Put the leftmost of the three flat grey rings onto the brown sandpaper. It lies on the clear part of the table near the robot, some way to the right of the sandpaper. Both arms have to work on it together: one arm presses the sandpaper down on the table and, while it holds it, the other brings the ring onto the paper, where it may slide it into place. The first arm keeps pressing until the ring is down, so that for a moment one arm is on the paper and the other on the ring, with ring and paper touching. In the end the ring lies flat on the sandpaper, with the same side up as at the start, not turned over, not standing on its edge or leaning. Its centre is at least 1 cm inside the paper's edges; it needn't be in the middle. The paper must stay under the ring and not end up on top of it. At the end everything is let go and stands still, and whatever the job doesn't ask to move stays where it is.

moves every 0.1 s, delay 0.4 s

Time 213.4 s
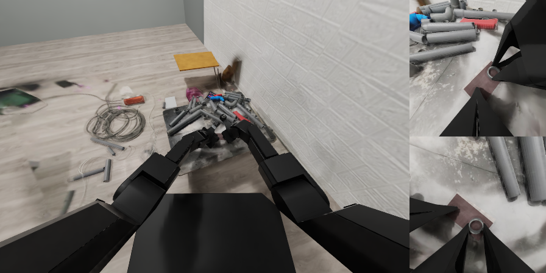C559 R531657347476592531579500561025e576598262 L519657348558564551566499425000e449598265

R500502498 L499503498
R500502498 L499503498
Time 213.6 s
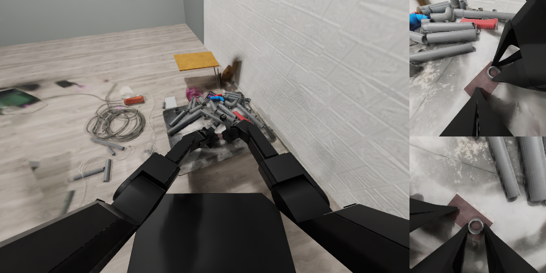C559 R531657347476592531579500561034e576598262 L519657348558564551566499425000e449598265

R501502498 L499503498
R499498499 L500498501
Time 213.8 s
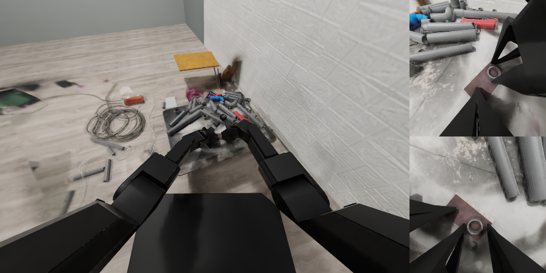C559 R531657347476592531580500561040e576598263 L519657348558564551566499425000e449598265

R499494501 L501492504
R499488501 L501487504
R499482502 L501482504
R503471503503500501500 L499471501502500498500
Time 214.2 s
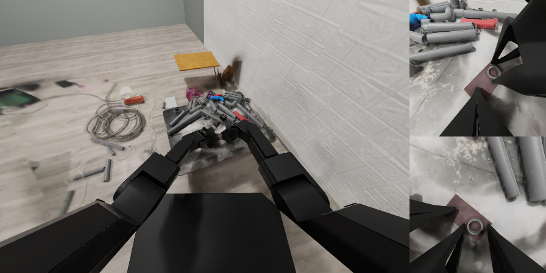C559 R531657347477592531580500561040e576598263 L519657348558564551566499425000e449598265

R507460504505500502500 L498461499502500496500
R516455504506500502500 L498451498505500494500
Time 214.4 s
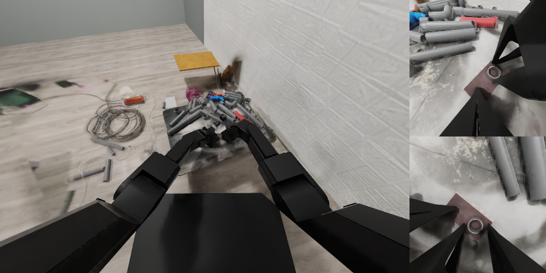C559 R532657346478593529580500560041e576598263 L519657348556566549566500425000e449597266

R526456503506501501500 L498447498506500494500
R530466503505502500500 L499454497506500495500
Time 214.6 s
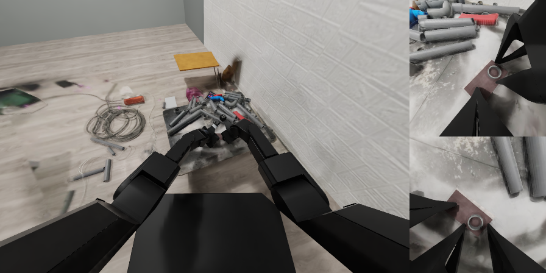C559 R531655344478594526579502561041e576599262 L517656346554570547566500425000e448598264

R523473502505501501500 L499462497506500495500
R511481503505501501500 L503471500505501495500
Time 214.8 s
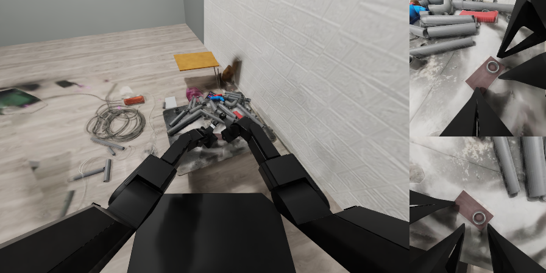C559 R531650343477594526579503562041e577599260 L515653345554571546566499425000e446599262

R507487504504501501500 L505477504504500495500
R504490505504500501500 L506481506503500496500
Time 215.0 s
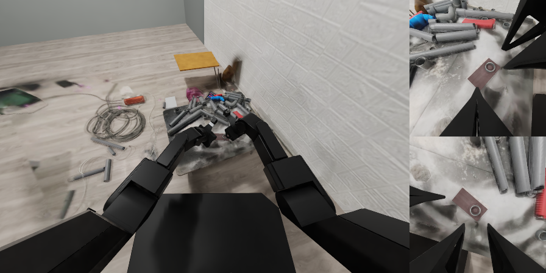C559 R537644343477594527579502561041e580599258 L513646343554570547566500425000e443600258

R505490506504501500500 L507481506504500496500
R506490505503501500500 L507481506504500496500
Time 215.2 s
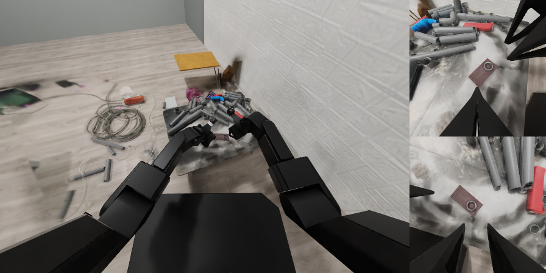C559 R539642342476593527579502561041e582599257 L512644341555569548566500425000e441601256

R505490505503501500500 L507481506504500496500
R505492504 L506485505503500496500
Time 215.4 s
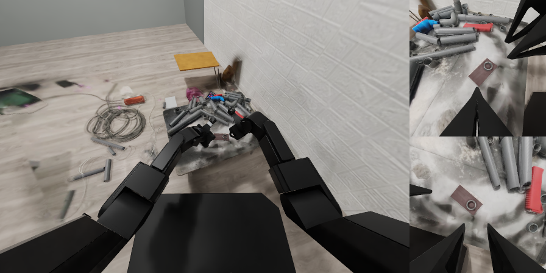C559 R539642342476593527579502561041e582599257 L512644341554569547566500425000e441601256

R503495503 L504491503
R501498501 L502495502
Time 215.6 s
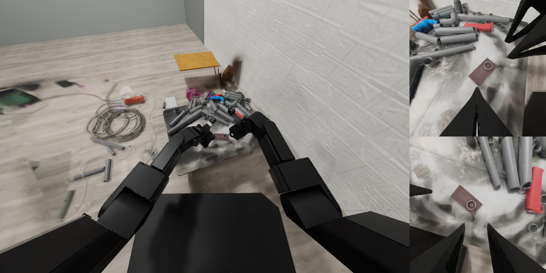C559 R539641342476593528579502561041e582599257 L512643341554569548566500425000e441601256

L502497501
L502498500
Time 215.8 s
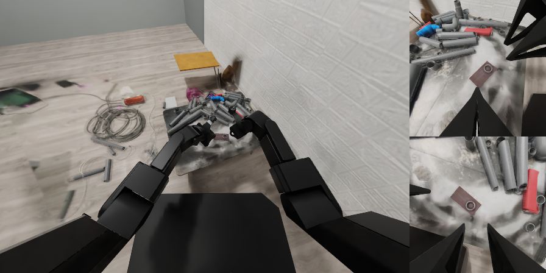C559 R539640343476593529579501561041e582599257 L513641342556567549566500425000e441601256

hold
hold
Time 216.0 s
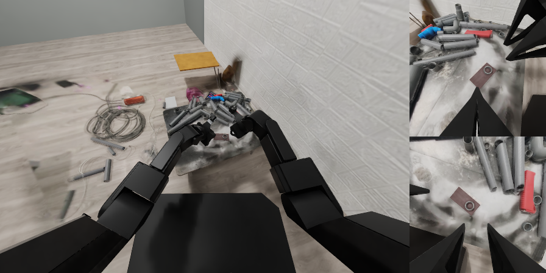C559 R540639343476592530579501561041e583599257 L513640342556566549566500425000e441601256

hold
hold
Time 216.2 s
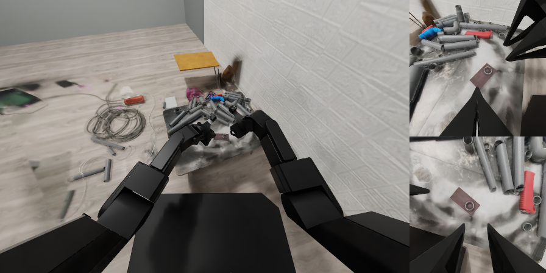C559 R540639343476592530579501561041e583599257 L513639342556566550566500425000e441601256

hold
hold
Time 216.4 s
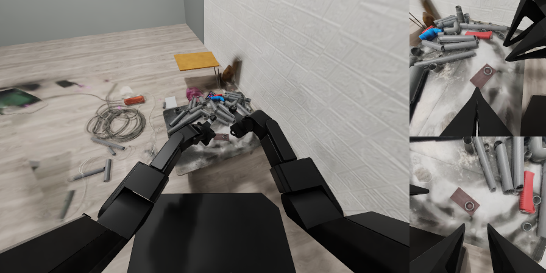C559 R540639343476592530579500561041e583599257 L513639342556566550566500425000e441601256

hold
hold
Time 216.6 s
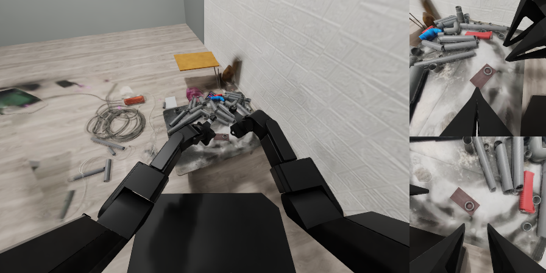C559 R540639343476592530579500561041e583599257 L513639342556566550566500425000e441601256

hold
hold
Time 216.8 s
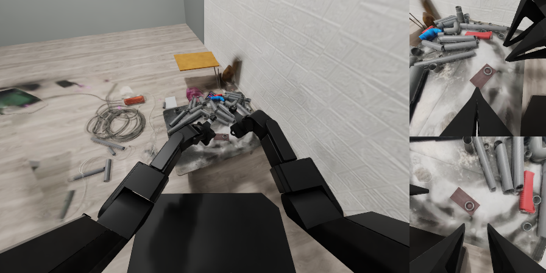C559 R540639343476592530579501561041e583599257 L513639342556566550566500425000e441601256

hold
hold
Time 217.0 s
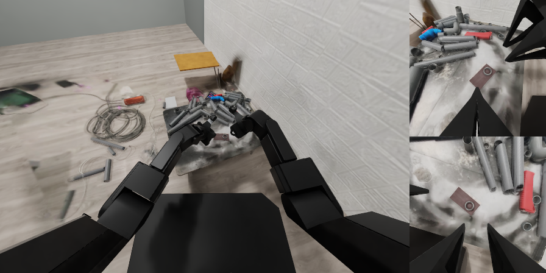C559 R540639343476592530579500561041e583599257 L513639342557566550566500425000e441601256

hold
hold
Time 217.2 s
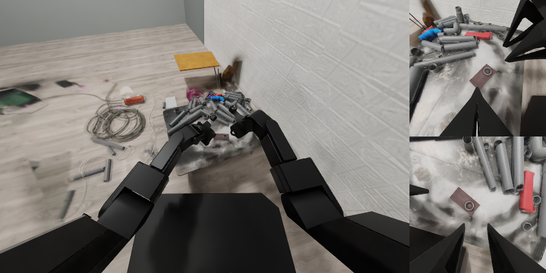C559 R540639343476592530579500561041e583599257 L513639342557566550566500425000e441601256

done
